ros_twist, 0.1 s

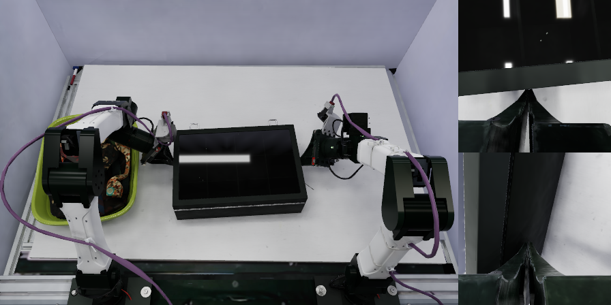R 353 -199 58, 42 62 -67, 20 -78 -59, 0. L 349 173 63, -9 -82 -56, -100 6 8, 0. Camera -162 12 949, 52 0 -85, -1 -100 0

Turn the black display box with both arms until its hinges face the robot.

right_twist: {linear: {x: 0.042, y: -0.062, z: 0.000}, angular: {x: -0.13, y: 0.15, z: 0.28}}
right_gripper: {position: 0.001}
left_twist: {linear: {x: -0.072, y: 0.065, z: -0.003}, angular: {x: 0.24, y: 0.11, z: 0.33}}
left_gripper: {position: 0.000}
